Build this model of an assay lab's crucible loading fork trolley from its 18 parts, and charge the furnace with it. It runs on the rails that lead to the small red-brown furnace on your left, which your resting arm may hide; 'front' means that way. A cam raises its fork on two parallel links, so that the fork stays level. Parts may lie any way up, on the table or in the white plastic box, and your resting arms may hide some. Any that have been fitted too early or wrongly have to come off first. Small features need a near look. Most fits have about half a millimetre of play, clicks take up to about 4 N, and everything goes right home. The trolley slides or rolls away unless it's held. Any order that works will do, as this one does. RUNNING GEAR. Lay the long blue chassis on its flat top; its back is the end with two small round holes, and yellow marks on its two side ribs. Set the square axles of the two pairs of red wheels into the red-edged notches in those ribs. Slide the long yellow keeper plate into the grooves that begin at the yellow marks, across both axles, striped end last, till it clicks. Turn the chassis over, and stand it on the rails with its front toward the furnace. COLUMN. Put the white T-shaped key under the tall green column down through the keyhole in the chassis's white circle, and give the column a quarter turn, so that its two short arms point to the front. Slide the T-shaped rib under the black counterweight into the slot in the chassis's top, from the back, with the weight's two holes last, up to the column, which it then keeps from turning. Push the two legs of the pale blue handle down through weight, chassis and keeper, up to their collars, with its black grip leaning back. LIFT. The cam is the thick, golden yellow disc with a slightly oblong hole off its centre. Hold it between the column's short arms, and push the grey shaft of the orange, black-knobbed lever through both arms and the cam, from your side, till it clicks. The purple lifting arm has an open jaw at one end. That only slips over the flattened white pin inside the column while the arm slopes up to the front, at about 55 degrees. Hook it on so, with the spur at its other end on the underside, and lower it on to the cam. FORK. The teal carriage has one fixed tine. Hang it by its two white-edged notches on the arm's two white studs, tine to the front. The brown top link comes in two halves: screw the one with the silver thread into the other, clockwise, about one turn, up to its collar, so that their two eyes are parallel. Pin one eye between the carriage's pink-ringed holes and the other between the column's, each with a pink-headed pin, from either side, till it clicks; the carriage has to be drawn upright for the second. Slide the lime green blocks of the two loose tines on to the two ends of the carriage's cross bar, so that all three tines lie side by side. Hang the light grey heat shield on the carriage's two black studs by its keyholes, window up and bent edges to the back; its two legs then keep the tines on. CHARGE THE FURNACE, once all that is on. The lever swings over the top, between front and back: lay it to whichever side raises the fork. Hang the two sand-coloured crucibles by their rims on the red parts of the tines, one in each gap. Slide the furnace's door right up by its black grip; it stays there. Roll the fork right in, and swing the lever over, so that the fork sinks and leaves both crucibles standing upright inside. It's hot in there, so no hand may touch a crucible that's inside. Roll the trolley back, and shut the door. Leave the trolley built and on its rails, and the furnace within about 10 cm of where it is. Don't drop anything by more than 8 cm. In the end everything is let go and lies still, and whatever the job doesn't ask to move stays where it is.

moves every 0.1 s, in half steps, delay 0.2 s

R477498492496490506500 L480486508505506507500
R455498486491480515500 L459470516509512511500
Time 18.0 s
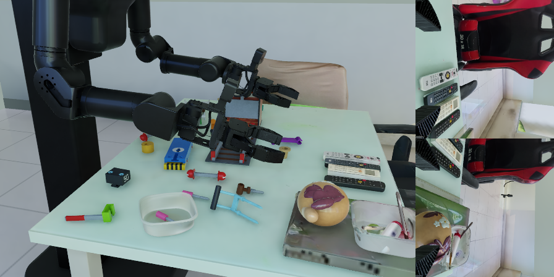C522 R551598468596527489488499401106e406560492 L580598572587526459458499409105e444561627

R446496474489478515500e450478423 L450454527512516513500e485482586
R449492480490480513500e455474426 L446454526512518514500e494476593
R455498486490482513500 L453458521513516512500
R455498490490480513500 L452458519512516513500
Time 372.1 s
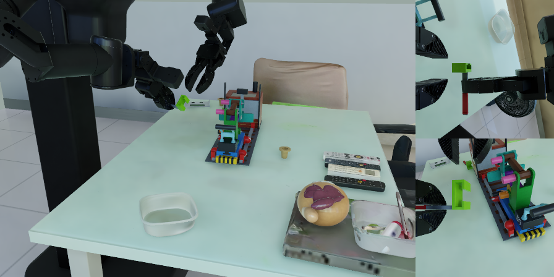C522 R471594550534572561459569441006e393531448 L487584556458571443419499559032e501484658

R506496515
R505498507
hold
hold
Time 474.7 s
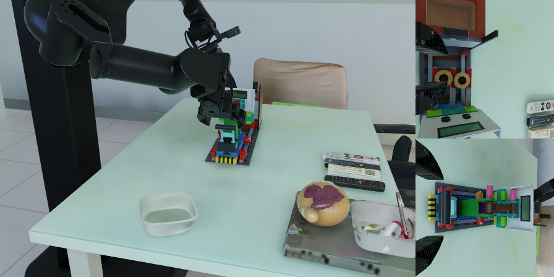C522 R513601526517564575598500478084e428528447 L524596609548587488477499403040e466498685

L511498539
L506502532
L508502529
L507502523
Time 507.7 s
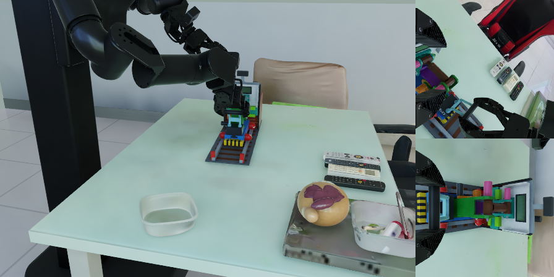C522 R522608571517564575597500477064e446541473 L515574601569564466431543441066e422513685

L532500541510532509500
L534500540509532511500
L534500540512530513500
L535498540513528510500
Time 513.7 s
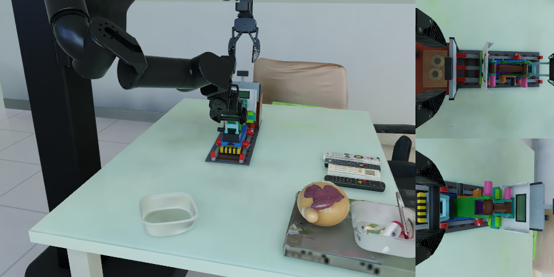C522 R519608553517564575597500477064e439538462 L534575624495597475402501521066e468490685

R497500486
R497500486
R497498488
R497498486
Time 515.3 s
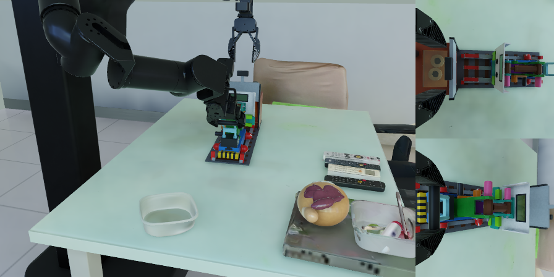C522 R516608544517564575597500477064e435536457 L534575624495597475402501521066e468490685

R497500486
R497500488
R497500486
R497500488
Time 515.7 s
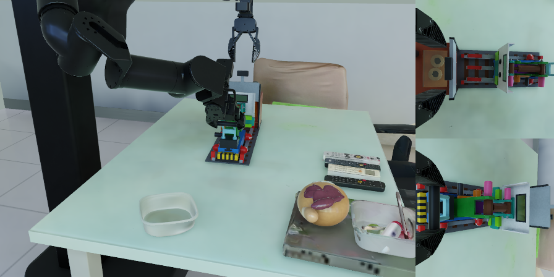C522 R516608541517564575597500477064e433535456 L534575624495597475402501521066e468490685

R497500486
R497500486
R498500486
R499500492
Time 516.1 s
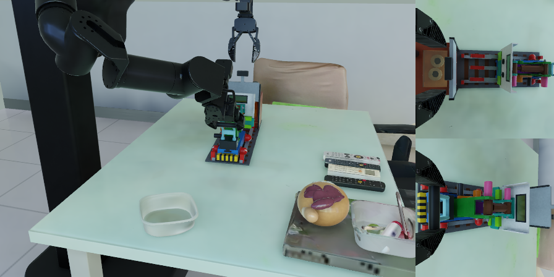C522 R515608539518564575597500477064e433534455 L534575624495597475402501521066e468490685

R500500494
R500500494
R499500492
R500500494
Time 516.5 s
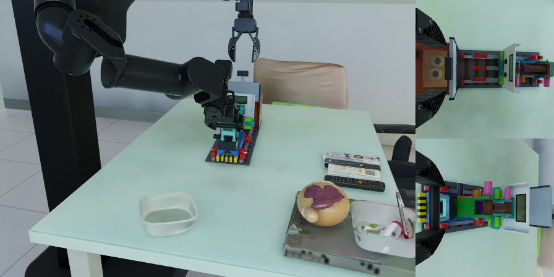C522 R515608537517564575597500477064e432534454 L534575624495597475402501521066e468490685

hold
hold
hold
R500502500
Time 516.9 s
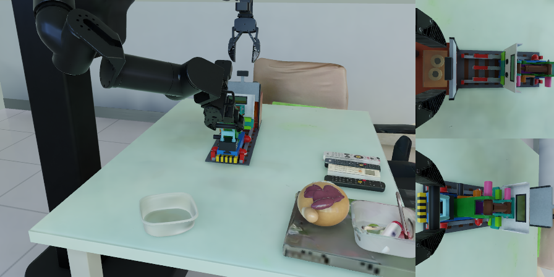C522 R515608536517564575597500477064e432534454 L534575624495597475402501521066e468490685

R499504498
R499506498
R499508498
R499510498
R499512498
R499514496
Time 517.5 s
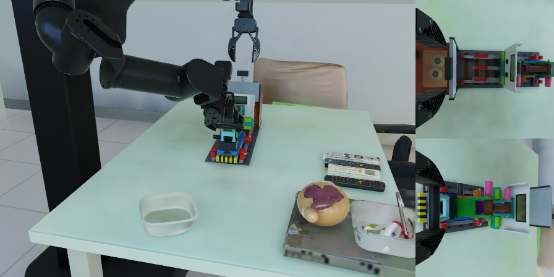C522 R515608536517563575597500478064e432534454 L534575624495597475402501521066e468490685

R498516494
R497516493496502501490
R497520493494502502490
R500500500500500500490
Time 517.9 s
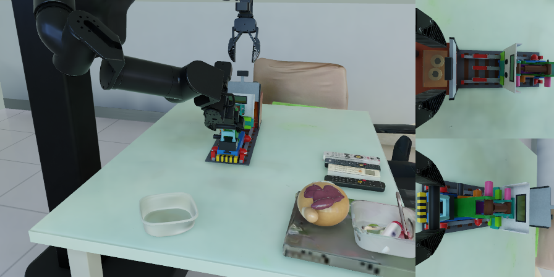C522 R515608537517563576598500478064e432534454 L534575624495597475402501521066e468490685

hold
hold
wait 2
R500502500500500500522
R500502500500500500522
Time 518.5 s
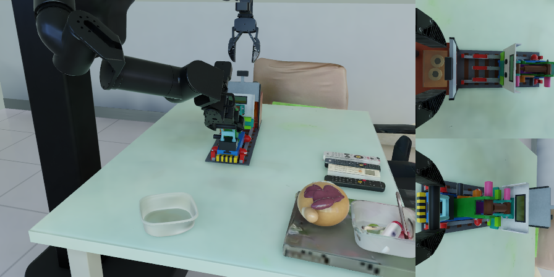C522 R515608537517562576598500478064e432534454 L534575624495597475402501521066e468490685

R500502500500500500520
R499500503500500500509
hold
hold
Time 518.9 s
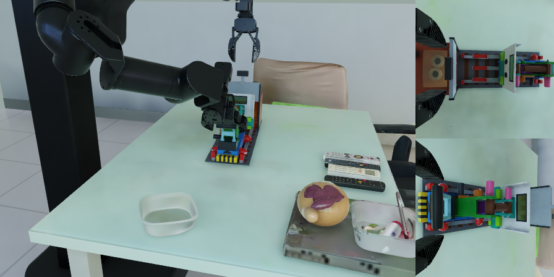C522 R515609536518563576597500478084e432534454 L534575624495597475402501521066e468490685

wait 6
L500516496
L500530494
L493534494
L493530494
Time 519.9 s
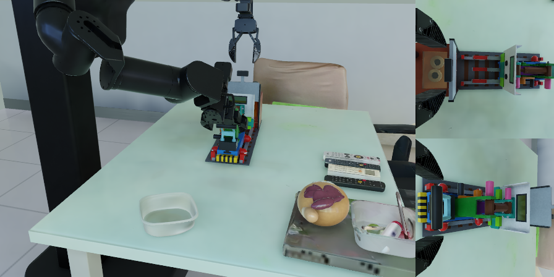C522 R515609536518563576597500478085e432534454 L534577624496597475402501521066e468490685

L495524493
L495520493
L498518494
L498514494
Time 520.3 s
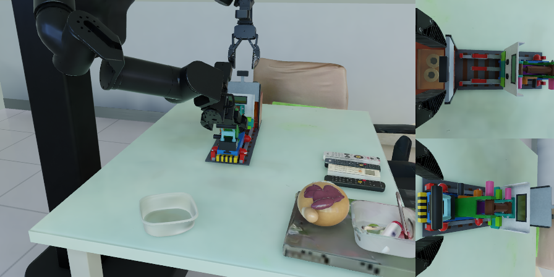C522 R515609536518563576597500478085e432534454 L534582623496597475402501521066e470490684

L496514495
L496514495
L496516495
L499512496500502500460
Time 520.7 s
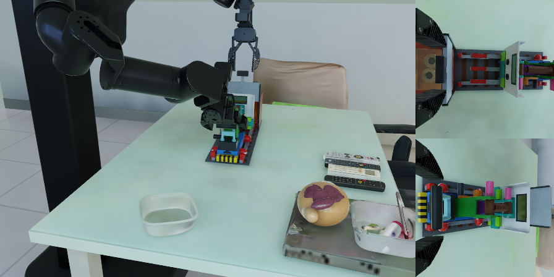C522 R515609536518563576597500478085e432534454 L534584622496597475402501521066e471490684

L497506499500502500460
L497504499500500500460
L499502498500500500460
L499502498500500500460
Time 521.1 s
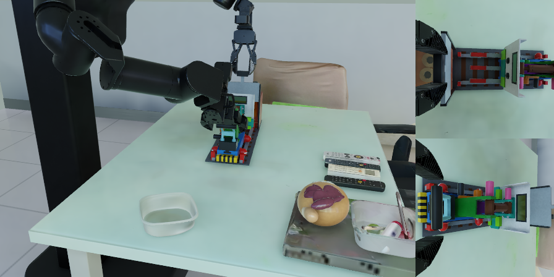C522 R515609536518563576597500478085e432534454 L533585622495597475402501521044e472490683

L499502498500500500460
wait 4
L499504498
L499508498
L499510498
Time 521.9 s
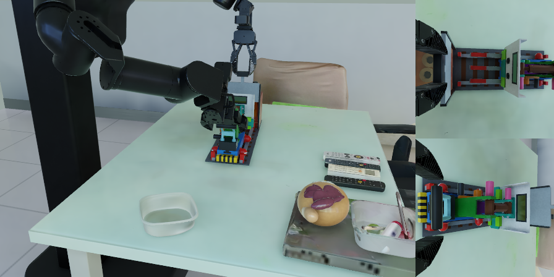C522 R515609536518563576597500478085e432534454 L533586622495597475402501521044e472490683

L499512498
L499510498
L500512500
L500514500
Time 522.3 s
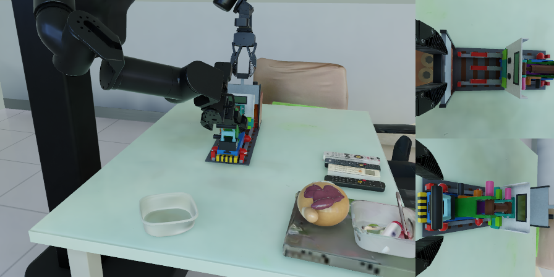C522 R515609536518563576597500478085e432534454 L533588622495597475402501521044e473490683

L499510498
L499510498
L500512500
L500510500
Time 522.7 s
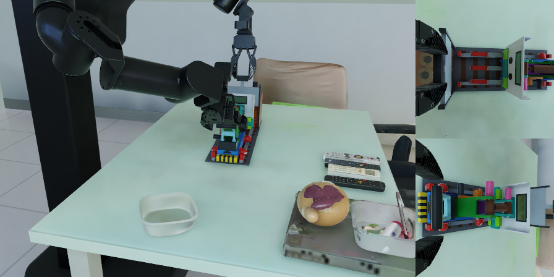C522 R515609536518563576597500478085e432534454 L533590622495597475402501521044e474490682

L500512500
L499514498
L499510498
L500510500
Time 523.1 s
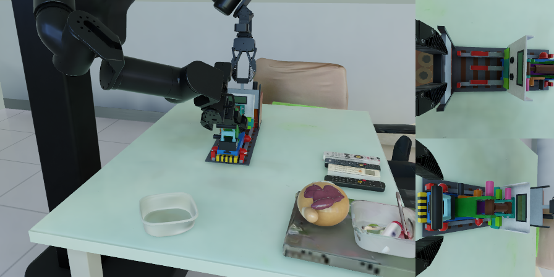C522 R515609536518563576597500478085e432534454 L533593622495597475402501521044e474491682

L500512500
L500512500
L500512500
L500512500
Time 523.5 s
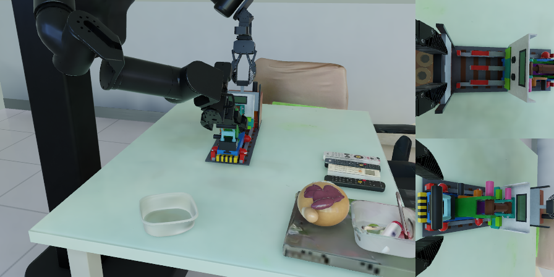C522 R515609536518563576597500478085e432534454 L533595622495597475402501521044e476491681

L500510500
L500512500
L500514500
L500510500
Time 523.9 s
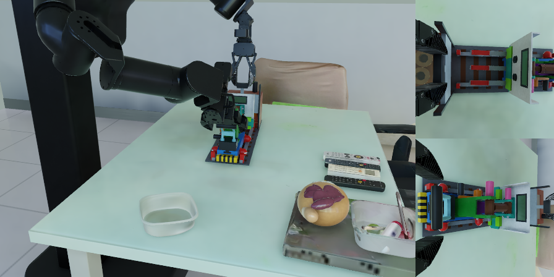C522 R515609536518563576597500478085e432534454 L533598622495597475402501521044e477491681

L500510500
L500512500
L500510500
L500512500
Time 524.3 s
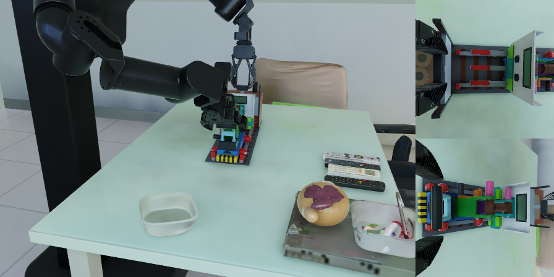C522 R515609536518563576597500478085e432534454 L533600622495597475402501521044e478491680

L500514500
L500510500
L500506500
L500504500
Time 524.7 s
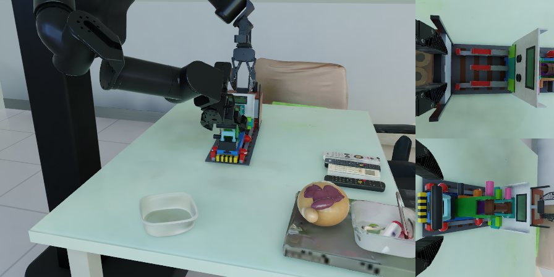C522 R515609536518563576597500478085e432534454 L533602622495597475402501521044e479492679

L500504500
L500506500
L500506500
L500500500
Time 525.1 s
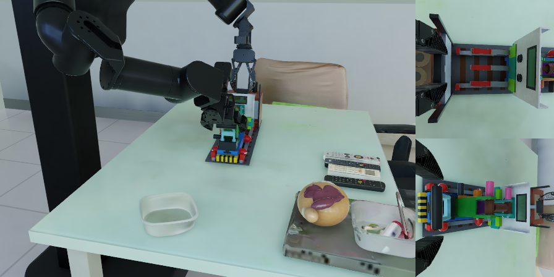C522 R515609536518563576597500478085e432534454 L533603622495597475402501521044e479492679

hold
L500498500
hold
L500500500
L500502500
L500504500
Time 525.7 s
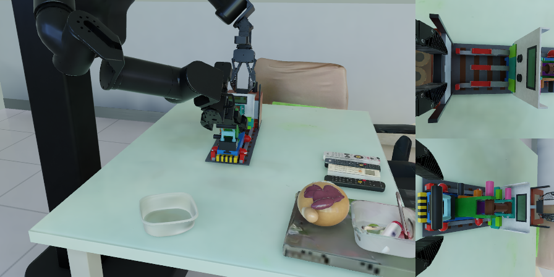C522 R515609536518563576597500478085e432534454 L533603622495597475402501521044e479492679

L500504500
L500500500
hold
L500498500
hold
L500500500500500500520
L498500501500500500520
L498500501500500500518
L499500503500500500508
hold
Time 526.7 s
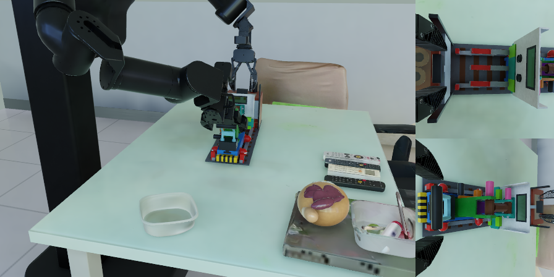C522 R515609536518563576597500478085e432534454 L533603622495597475402501521061e479492679

hold
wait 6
R495482478 L503472507
R490464459 L503444514
R478442440 L500422528
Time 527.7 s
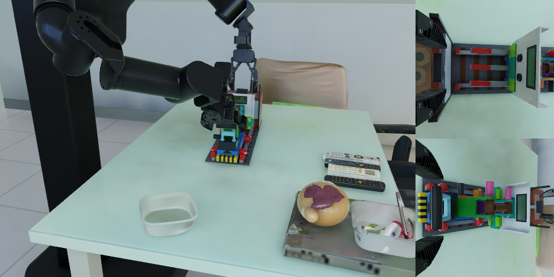C522 R514608536517563576598500478085e431533453 L533602623495597475402500521063e478492680

R467428440 L494414539
R461428447 L490420545
R459432458 L489426543
R461444468 L491438536
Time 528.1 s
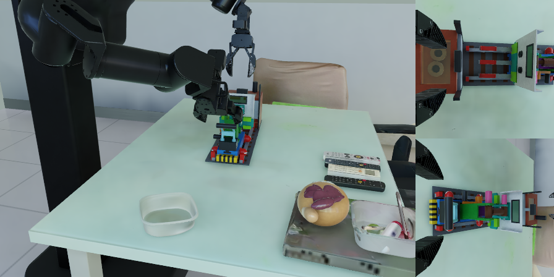C522 R509597526518563576597500477085e424526445 L531588630494597475402499521063e467491685

R465454473 L493448531
R472464479 L495458524
R479470480 L497466519
R489484489 L499480509
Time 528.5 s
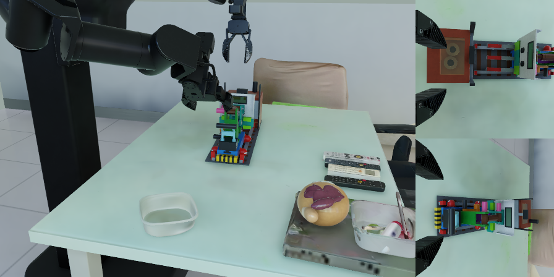C522 R502586520518563576597500477085e416518439 L528577638494597475402500521063e456493689

R496494495 L503492501
L501496497
L501498497
L501498497
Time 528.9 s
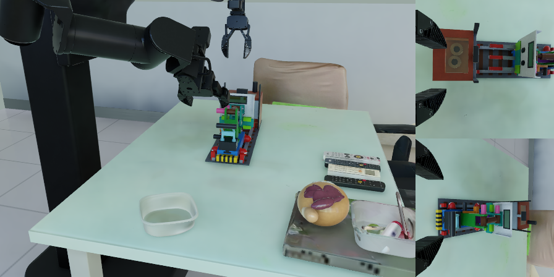C522 R500583518518563576597500478085e414515437 L527574640495597475402500521063e453494689

hold
hold
hold
hold
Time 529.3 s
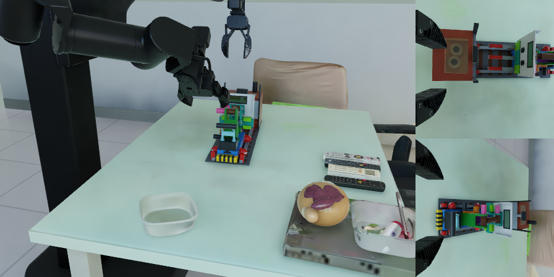C522 R500583518518563576597500478085e413515437 L527573640495597475402501521063e453494689

hold
hold
hold
hold
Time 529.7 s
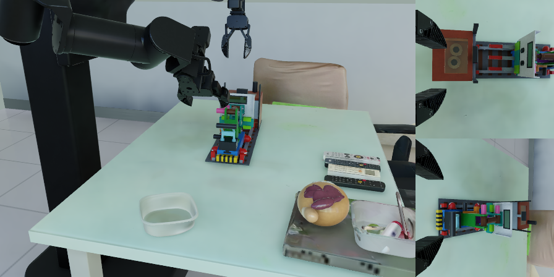C522 R500583518518563576597500478085e413515437 L527573640495597474402501521063e453494689

hold
hold
hold
hold
